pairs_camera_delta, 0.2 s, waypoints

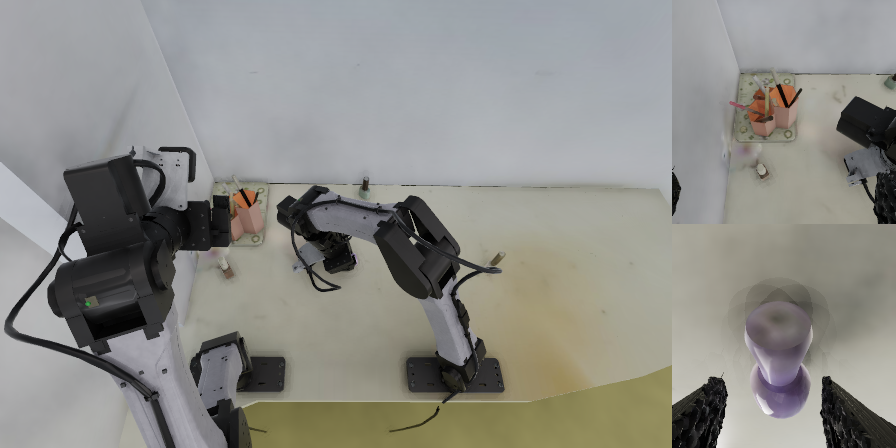R 26 85 911, 36 40 84, -25 -82 51, 49. L -212 -26 551, -2 -33 94, 100 3 3, 94. Camera 856, 3 -52 -85

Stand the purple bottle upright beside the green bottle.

R: position x=+8 y=+4 z=+17 rotation rx=-0.2 ry=-0.1 rz=+0.0 grip=+1 | L: position x=+0 y=+0 z=+0 rotation rx=+0.0 ry=+0.1 rz=+0.0
